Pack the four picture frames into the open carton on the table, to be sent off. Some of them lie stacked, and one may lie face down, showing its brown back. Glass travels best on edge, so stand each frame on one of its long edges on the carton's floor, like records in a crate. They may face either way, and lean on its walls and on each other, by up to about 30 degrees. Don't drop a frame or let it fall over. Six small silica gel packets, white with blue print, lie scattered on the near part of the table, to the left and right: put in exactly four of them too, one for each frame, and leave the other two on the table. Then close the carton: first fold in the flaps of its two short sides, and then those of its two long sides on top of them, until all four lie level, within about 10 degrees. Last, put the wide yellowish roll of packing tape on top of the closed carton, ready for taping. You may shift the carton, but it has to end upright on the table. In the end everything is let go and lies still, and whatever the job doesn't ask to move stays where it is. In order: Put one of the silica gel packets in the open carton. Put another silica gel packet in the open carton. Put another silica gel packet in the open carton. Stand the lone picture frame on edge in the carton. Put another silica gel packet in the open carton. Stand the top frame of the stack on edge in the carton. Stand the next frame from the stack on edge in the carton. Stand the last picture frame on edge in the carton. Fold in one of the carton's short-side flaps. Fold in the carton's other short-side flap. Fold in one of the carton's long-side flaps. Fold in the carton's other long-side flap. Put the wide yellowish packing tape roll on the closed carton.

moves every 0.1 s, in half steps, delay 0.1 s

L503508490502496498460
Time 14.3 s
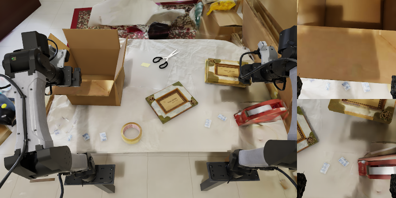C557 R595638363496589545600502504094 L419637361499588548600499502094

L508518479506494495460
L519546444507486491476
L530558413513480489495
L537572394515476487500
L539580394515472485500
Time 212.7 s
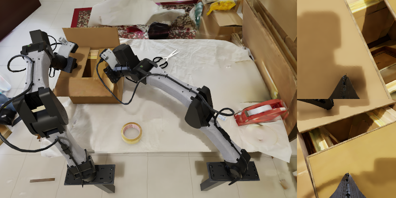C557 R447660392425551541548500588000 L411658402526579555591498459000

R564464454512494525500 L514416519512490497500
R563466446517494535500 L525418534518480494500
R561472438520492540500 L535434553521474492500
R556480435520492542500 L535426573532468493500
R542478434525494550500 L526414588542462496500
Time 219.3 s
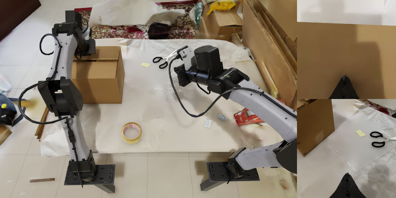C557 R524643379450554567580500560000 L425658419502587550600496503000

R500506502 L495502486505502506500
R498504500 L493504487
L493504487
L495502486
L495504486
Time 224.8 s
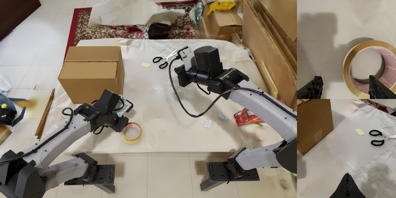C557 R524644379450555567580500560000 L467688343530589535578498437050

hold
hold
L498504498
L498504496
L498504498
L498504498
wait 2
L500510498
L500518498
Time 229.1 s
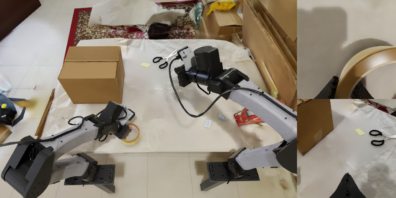C557 R524644379450555567580500560000 L467706342529589534578498437017

L490376519502494498490
L476358522500490498490
L456354522496486500490
L441358519492484503490
L437362518488486503490
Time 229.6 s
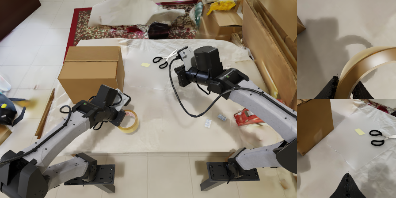C557 R524644379450555567580500560000 L463678351527586543584500445017

L439368519486488503490
L437386534484488503490
L434398544484488501490
L427418561486486499490
L424432575488486499490
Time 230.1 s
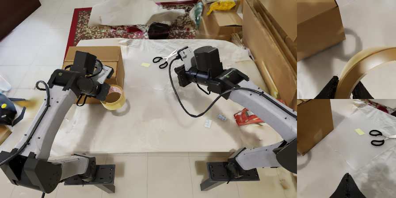C557 R524644379450555567580500560000 L448652364519587546592501460017

L426454589490486497490
L427468599492486497490
L427482605493484495490
L425486609495484494490
L426490613495482494490
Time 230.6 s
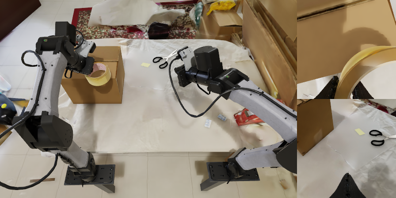C557 R524644379450555567580500560000 L431645388510589545597501477017

L426492613497482494490
L435506600495484494490
L443522581493484495490
L459540554491486495490
L471554533491488495490
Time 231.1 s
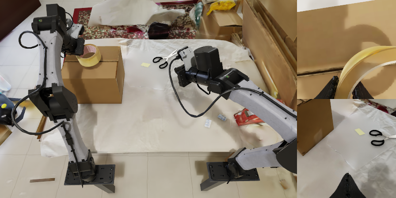C557 R524644379450555567580500560000 L418647411506588548599501487017

L479548514493492495490
L483540512498494496490
L483522514504494498490
L487504513508496499490
L487500511506496499490
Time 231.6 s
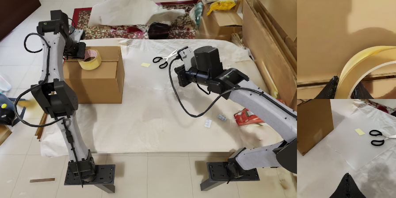C557 R524644379450555567580500560000 L417654411506590543599498489017

L487500511506496499490
L487500511506496499490
L487500513506496499490
L487500513506496499490
L487500511504496500490
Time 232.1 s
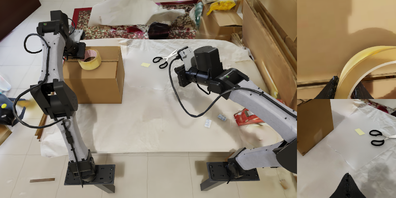C557 R524644379450555567580500560000 L417654411506590543599498490017

L489500511
L491500509
L496502504
L502506500
L502506498
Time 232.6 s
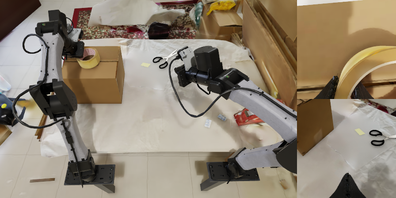C557 R524644379450555567580500560000 L415654412505589546600499491017

L502506498
L502506498
L502506498
L502506498
L502504498
L502504498
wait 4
L502502498498500500530
L500502498498500500530
L500502498500500500523
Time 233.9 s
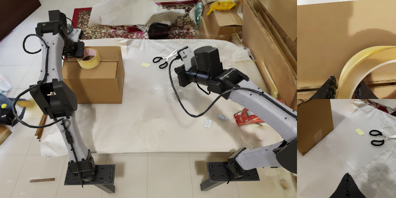C557 R524644379450555567580500560000 L415655413505589545600499491046

L500498498
L502494496
L502494496
L500492496
L500490498
L500482496
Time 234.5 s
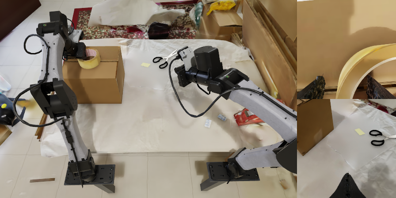C557 R524644379450555567580500560000 L415656413505589544600498491046

L502476496
L501456492506500499500
L501434488508500499500
L500420480510500499500
L501424470510500497500
L495454440510498495500
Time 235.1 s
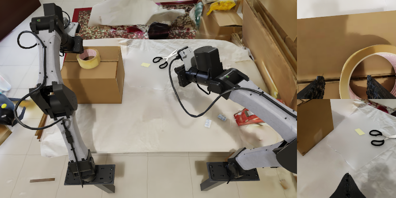C557 R524644379450555567580500560000 L415642411504585552600501492046

L490466415516496495500
L486452393532494495500
L484416407554494499500
L483412421562494502500
L482426431560496503500
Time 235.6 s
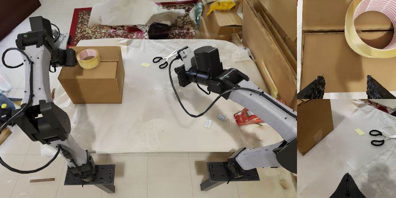C557 R524644379450555567580500560000 L412641387502582558600498499046

L485444445552498501500
L486450455546500502500
L494452476538504503500
L499458488532506503500
L504464504524508504500
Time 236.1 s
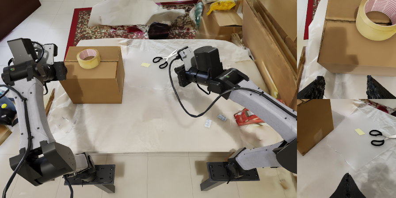C557 R524644379450555567580500560000 L408636374499569573600497505046

L505472510518508504500
L503472512514508505500
L503474512514508505500
L503476510512508505500
L503476510512508505500
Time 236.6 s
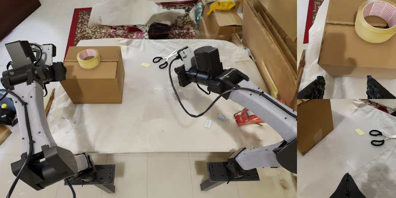C557 R524644379450555567580500560000 L409635374500566575600496504046

L503478508510506505500
L503482506509504505500
L502488502506502503500
L502494500
hold
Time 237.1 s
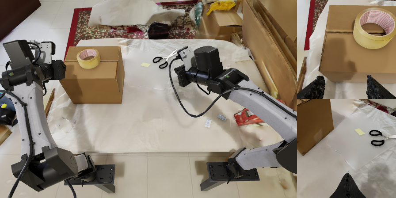C557 R524644379450555567580500560000 L409632375500562578600498501046

L500506500
L500506500
L500506500
L500504500
L500504500
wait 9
R500500500500500500540
R500500500500500500540
R500500500500500500531
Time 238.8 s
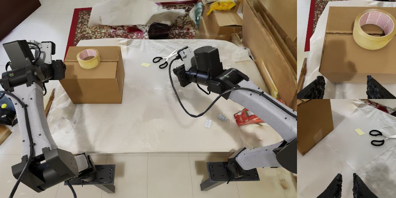C557 R524644379450555567580500560039 L409632375500562578600498501046

R500500500500500500507
hold
hold
hold
hold
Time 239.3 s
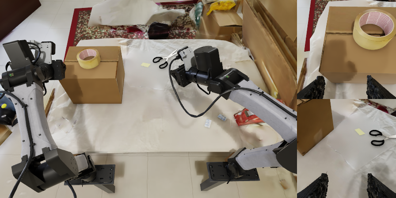C557 R524644379450555567580500560045 L409632375500562578600498501046

hold
hold
hold
hold
hold
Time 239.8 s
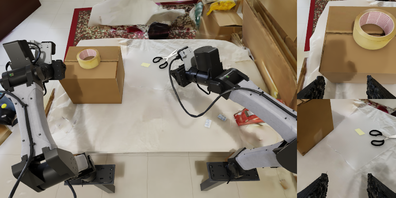C557 R524644379450555567580500560045 L409632375500562578600498501046

hold
hold
hold
hold
hold
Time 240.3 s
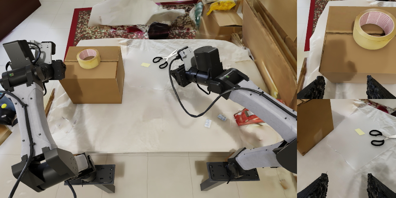C557 R524644379450555567580500560045 L409632375500562578600498501046

done
